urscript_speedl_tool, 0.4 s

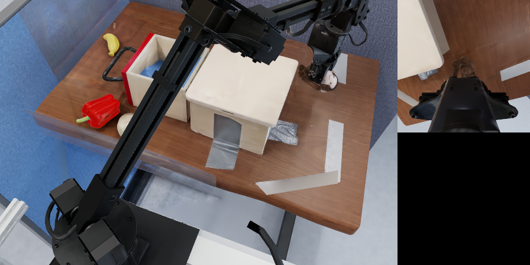R 215 439 447, -2 100 -1, 64 3 77, 24. Camera 520, 0 81 58, 100 0 0

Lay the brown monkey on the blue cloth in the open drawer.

speedl(in_tool([0.000, 0.000, -0.001, 0.01, 0.00, 0.00]), a=5)
rq_move(255)
